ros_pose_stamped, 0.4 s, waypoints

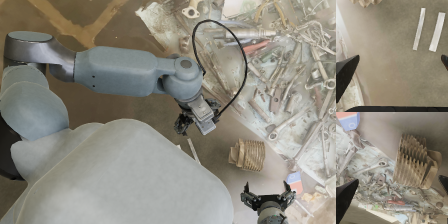R 245 -232 150, 51 25 -82, -63 76 -16, 101. L 266 13 140, -7 -33 -94, -94 33 -5, 100. Camera 78 -5 1373, 13 10 -99, 60 -80 0
right_pose: {position: {x: 0.2450, y: -0.2321, z: 0.1501}, orientation: {x: -0.344, y: 0.890, z: 0.024, w: 0.297}}
right_gripper: {position: 0.1009}
left_pose: {position: {x: 0.2658, y: 0.0134, z: 0.1399}, orientation: {x: 0.566, y: -0.807, z: 0.116, w: 0.125}}
left_gripper: {position: 0.1004}

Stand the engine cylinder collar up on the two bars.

right_pose: {position: {x: 0.2461, y: -0.2923, z: 0.1503}, orientation: {x: -0.457, y: 0.838, z: -0.044, w: 0.294}}
right_gripper: {position: 0.1014}
left_pose: {position: {x: 0.2908, y: -0.0029, z: 0.1327}, orientation: {x: 0.649, y: -0.720, z: 0.183, w: 0.165}}
left_gripper: {position: 0.1014}
